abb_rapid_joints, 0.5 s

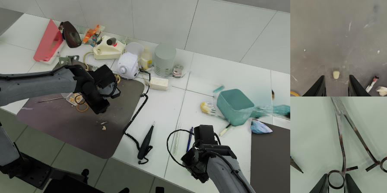R joints 19 94 50 -46 -1 46, 240 -253 14, -1 2 -100, -46 -89 -2, 20. L joints -27 110 76 -53 0 1, 323 175 38, 5 -3 -100, -46 -89 0, 27. Camera 101 -119 720, 45 18 -88, 38 -93 0
T_ROB_R: MoveAbsJ [18.7,93.7,50.0,-46.5,-1.5,46.2], vmax, fine, tool0;
T_ROB_R: g_MoveTo 19.6;
T_ROB_L: MoveAbsJ [-27.0,110.1,76.4,-52.8,-0.1,0.6], vmax, fine, tool0;
T_ROB_L: g_MoveTo 27.0;

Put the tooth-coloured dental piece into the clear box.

T_ROB_R: MoveAbsJ [18.4,93.0,48.4,-45.7,-1.3,45.6], vmax, fine, tool0;
T_ROB_R: g_MoveTo 15.2;
